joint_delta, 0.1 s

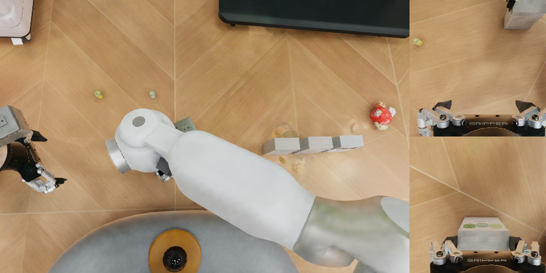R joints -28 86 -49 56 145 28 63, 392 38 86, 0 -1 -100, -90 -44 1, 74. L joints -24 -53 123 -89 -80 19 4, 391 258 177, 7 -12 -99, -88 -47 0, 101. Camera 306 -3 776, 21 -12 -97, -5 -99 11

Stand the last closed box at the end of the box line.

R517459494564499483533495 L500500500500500500500501
